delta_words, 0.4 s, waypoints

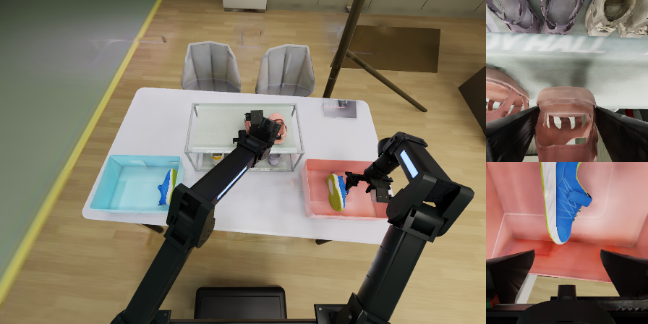R 444 716 245, -15 96 -23, 99 14 -7, 82. L 47 627 440, -4 67 74, -100 0 -6, 56. Camera 859, 0 89 45, 100 0 0

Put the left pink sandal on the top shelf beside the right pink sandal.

R left 5 down 3 near 8 tipnear 2 cw 1 tipleft 2 open 1 L right 8 down 20 away 15 tipnear 1 cw 3 close 40
